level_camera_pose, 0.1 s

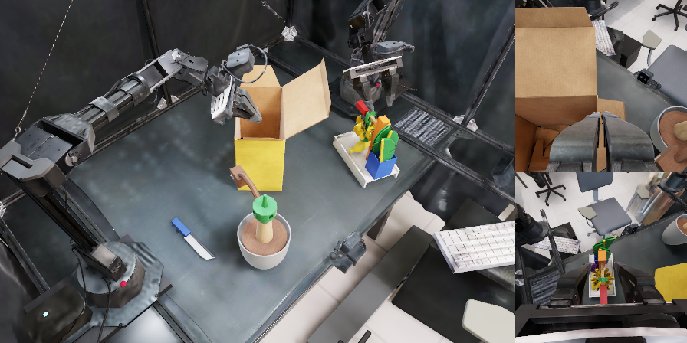R 313 701 790, 26 67 -70, -94 0 -34, 45. L -4 631 671, 75 66 -3, -4 0 -100, 0. Camera 918, 0 78 63, 100 0 0
R578675448526567430406500466045 L499658418575566497496500400000

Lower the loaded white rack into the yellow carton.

R580678444526567431406500465045
